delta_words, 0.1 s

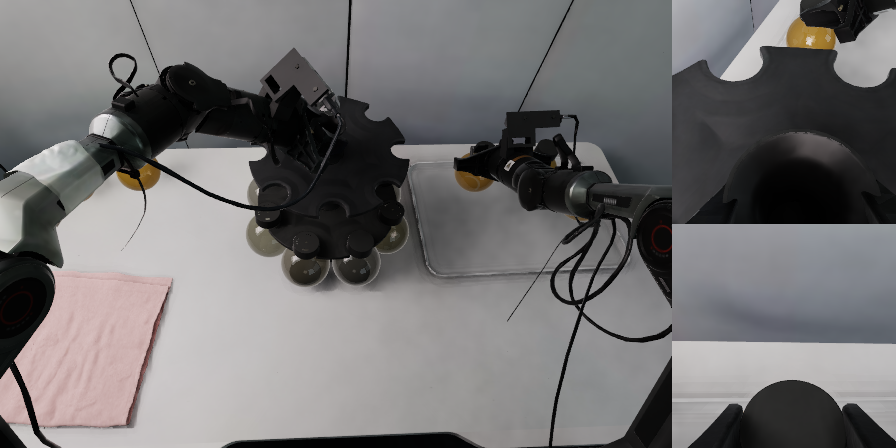R 294 585 548, -5 56 83, 100 -1 6, 41. L 0 436 438, 72 58 38, 48 -1 -88, 38. Camera 687, 2 84 55, 100 -2 0

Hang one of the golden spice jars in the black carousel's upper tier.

R left 3 up 30 near 1 tipaway 0 close 10 L close 2
